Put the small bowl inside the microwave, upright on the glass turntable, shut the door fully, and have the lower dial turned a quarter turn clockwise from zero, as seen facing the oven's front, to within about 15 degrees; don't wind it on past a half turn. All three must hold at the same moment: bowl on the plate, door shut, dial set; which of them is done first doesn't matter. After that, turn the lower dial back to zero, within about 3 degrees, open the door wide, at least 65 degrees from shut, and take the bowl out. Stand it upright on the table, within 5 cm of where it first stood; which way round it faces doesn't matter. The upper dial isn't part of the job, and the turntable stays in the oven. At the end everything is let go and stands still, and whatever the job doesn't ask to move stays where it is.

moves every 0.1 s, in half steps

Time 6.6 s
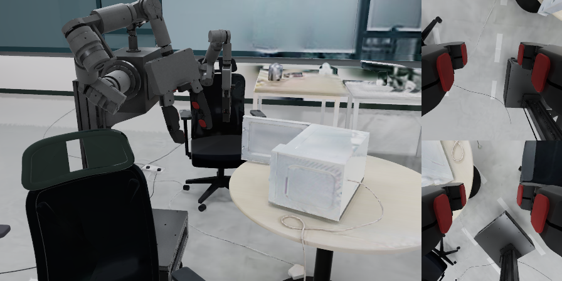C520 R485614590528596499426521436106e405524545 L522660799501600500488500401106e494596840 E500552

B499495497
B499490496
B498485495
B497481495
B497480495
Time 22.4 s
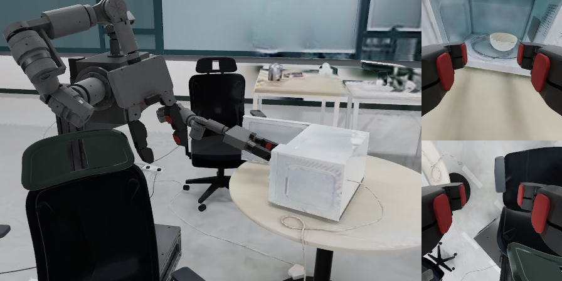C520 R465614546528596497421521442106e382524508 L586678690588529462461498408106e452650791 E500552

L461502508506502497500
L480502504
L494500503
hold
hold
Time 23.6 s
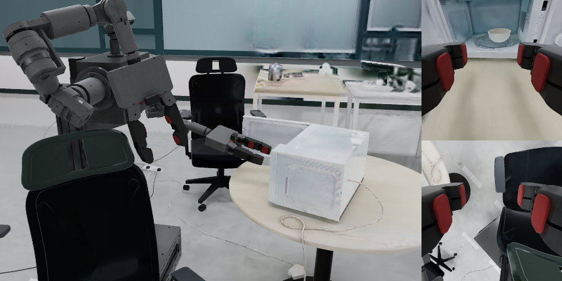C520 R465614546528596497421521442106e382524508 L561679698589524462458511410106e433649802 E500552

L380510565510504488500
L387508576506502491500
L392506583502500491500
L395504588500500492500e479424582
L395504588499502494500e498422574
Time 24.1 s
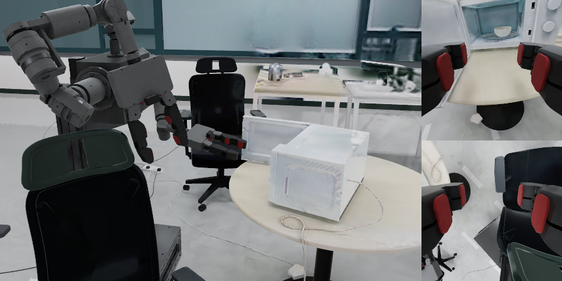C520 R465614546528596497421521442106e382524508 L536681717591517462459517410106e418637821 E500552

L406504592499502494500
L413506595501502494500
L463506601502502498500
L508504602502504502500e585418547
L540504600503504506500e607414536
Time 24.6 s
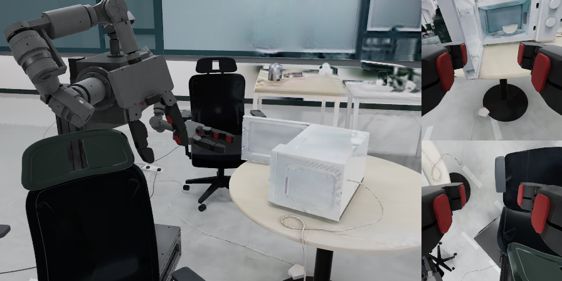C520 R465614546528596497421521442106e383524508 L523682745590516460458518411106e426617835 E500552

L555500593503504506500
L568502548
L578504505
L576502471
L570498450500502500500e510520490
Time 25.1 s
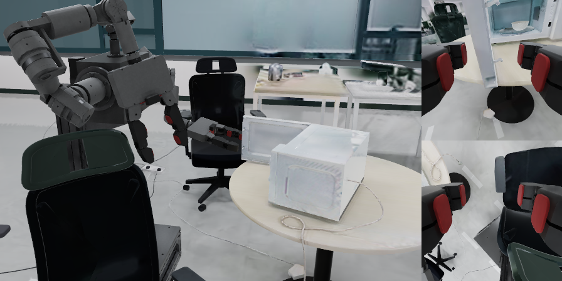C520 R465614546528596497421521442106e382524508 L539683752589518459456518412106e438608837 E500552

L519500421500504500500e497536486
L470494398500506500500
L455496386498508500500
L459500386496510503500
L469498384495508503500
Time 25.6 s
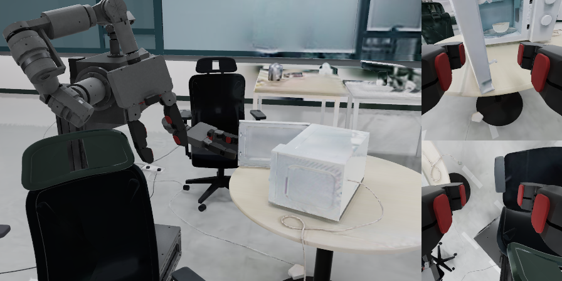C520 R465614546528596497421521442106e382524508 L535684724586519453450517415106e433623830 E500552

L479496382493508504500
L490498380491508504500
L498498378493508504500
L511494378493508504500
L519496378490508502500
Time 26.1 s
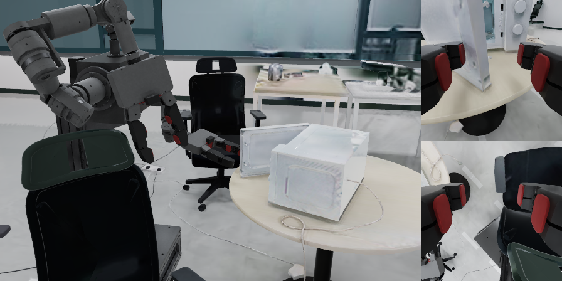C520 R465614546528596497421521442106e382524508 L533683692582518445443510418106e430640816 E500552

L530496382490508502500e503562422
L538496384490510502500e509554419
L542496404492508500500
L541496419496506499500
L541496429498506498500
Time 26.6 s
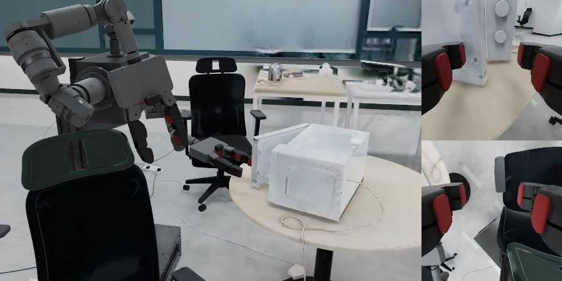C520 R465614546528596497421521442106e382524508 L542683669578515439438505422106e434651799 E500552

L544494434498506498500
L547496440498506498500e533512451
L548496444498506498500e535508452
L538496456500506498500
L530494466500504498500
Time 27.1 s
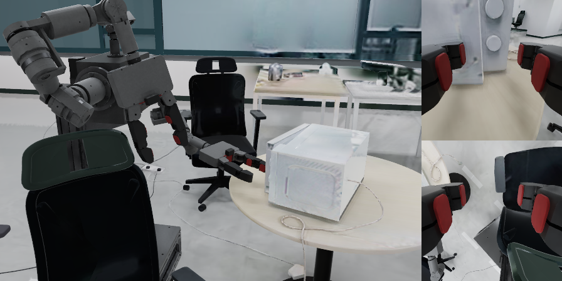C520 R465614546528596497421521442106e382524508 L554683653574513434434504425106e444654788 E500552

L517498482
L505498495
hold
hold
hold
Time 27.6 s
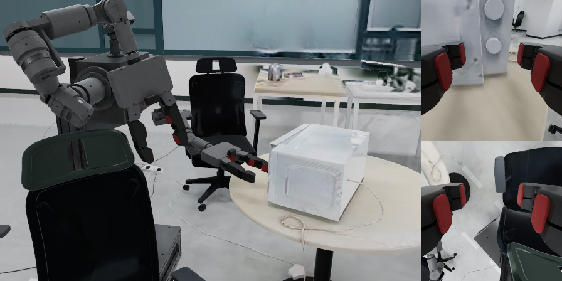C520 R465614546528596497421521442106e382524508 L555682652574513434433504426106e447654785 E500552

L511502484498504498500
L520506469498506498500
L521500473
L515498483500502498500e509500484
L508498490
